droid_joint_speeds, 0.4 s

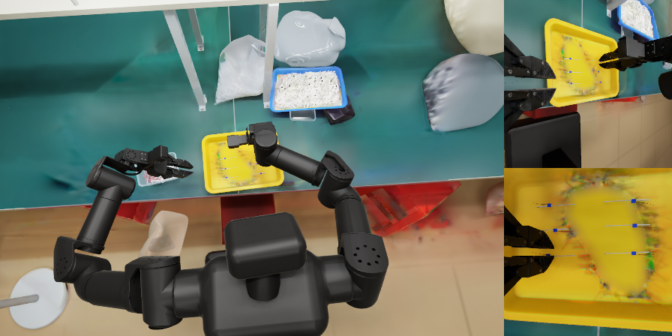R joints -57 -12 76 -71 24 54 76, 499 -40 17, 0 0 -100, 100 5 0, 13. L joints -15 60 -21 -101 15 12 -75, 400 236 151, 0 -71 -71, -100 0 0, 18. Camera 56 14 1231, 30 -2 -96, -7 -100 -1

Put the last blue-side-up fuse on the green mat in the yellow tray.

[0.00, -0.01, 0.00, -0.03, 0.01, 0.02, -0.01, 0.88, 0.00, 0.00, 0.00, 0.00, 0.00, 0.00, 0.00, 0.83]
